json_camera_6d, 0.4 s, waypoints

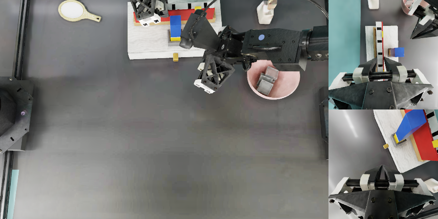R 97 -110 775, -35 4 94, 42 -89 20, 0. L 4 -254 783, 49 20 85, 3 97 -24, 22. Camera 804, -4 -24 -97
{"right": {"position": [0.097, -0.110, 0.775], "rotation": [-0.837, -0.463, -0.291, 0.420, -0.886, 0.198], "gripper": 0.000}, "left": {"position": [0.004, -0.254, 0.783], "rotation": [0.873, -0.139, -0.468, 0.026, 0.970, -0.241], "gripper": 0.022}}

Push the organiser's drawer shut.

{"right": {"position": [0.096, -0.110, 0.775], "rotation": [-0.837, -0.463, -0.291, 0.421, -0.885, 0.199], "gripper": 0.000}, "left": {"position": [0.003, -0.259, 0.793], "rotation": [0.878, -0.147, -0.455, 0.031, 0.967, -0.254], "gripper": 0.009}}
